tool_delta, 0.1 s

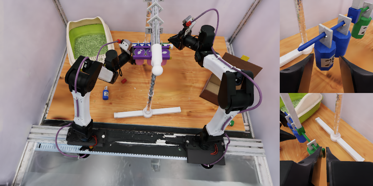R 172 672 670, -76 11 64, 64 -1 76, 5. L 1 764 663, 72 -8 69, 69 -5 -72, 50. Camera 921, 1 89 46, 100 -1 0

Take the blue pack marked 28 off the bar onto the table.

R499503498499500500495 L500500500500500500466
